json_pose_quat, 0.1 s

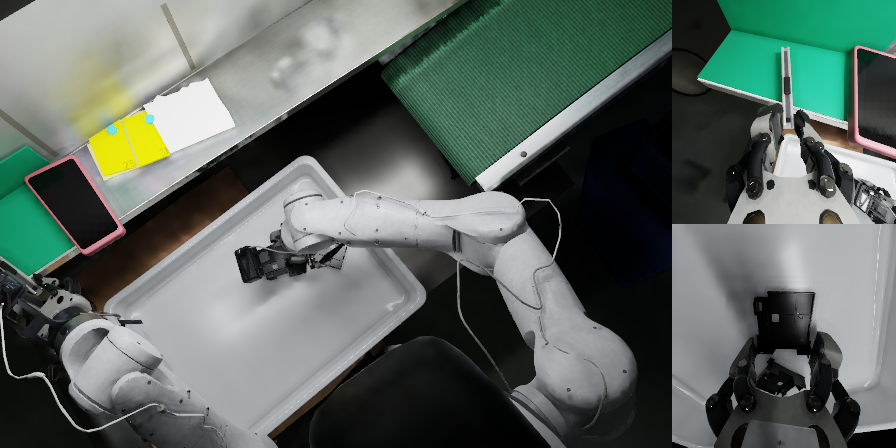R 450 -47 24, 7 25 -97, 96 -29 -1, 78. L 564 306 388, 83 29 -48, 33 -94 0, 16. Camera 204 3 1305, 19 -13 -97, -58 -81 0
{"right": {"position": [0.450, -0.047, 0.024], "rotation": [0.081, -0.797, -0.590, -0.104], "gripper": 0.078}, "left": {"position": [0.564, 0.306, 0.388], "rotation": [0.086, -0.848, -0.144, -0.503], "gripper": 0.016}}

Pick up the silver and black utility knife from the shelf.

{"right": {"gripper": 0.038}, "left": {"position": [0.563, 0.305, 0.390], "rotation": [0.086, -0.846, -0.143, -0.506], "gripper": 0.000}}
